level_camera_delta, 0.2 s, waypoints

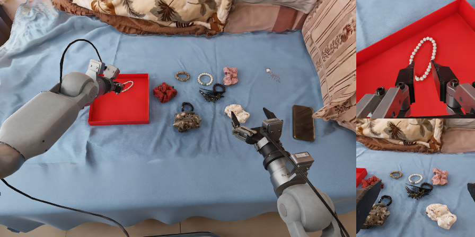R 234 566 326, -17 29 94, 98 0 18, 100. L -208 775 553, 20 79 58, 92 5 -38, 20. Camera 820, 4 89 46, 100 -4 0

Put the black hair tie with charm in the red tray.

L590480470489490500501
